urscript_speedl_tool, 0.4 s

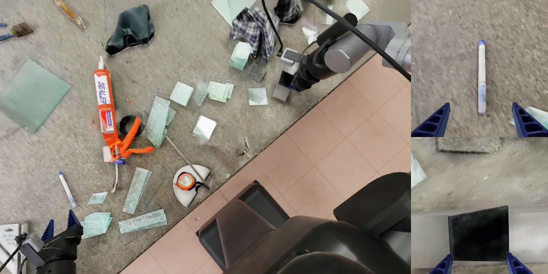R 304 783 313, -21 97 11, 45 0 89, 50. L -436 726 -139, -39 58 72, 88 0 48, 60. Camera 822, 0 99 14, 100 0 0

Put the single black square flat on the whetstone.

speedl(in_tool([-0.001, 0.000, 0.000, 0.00, 0.00, 0.00]), a=5) # right
rq_move(94) # right
speedl(in_tool([0.061, 0.004, -0.042, 0.00, -0.01, 0.00]), a=5) # left
rq_move(108) # left
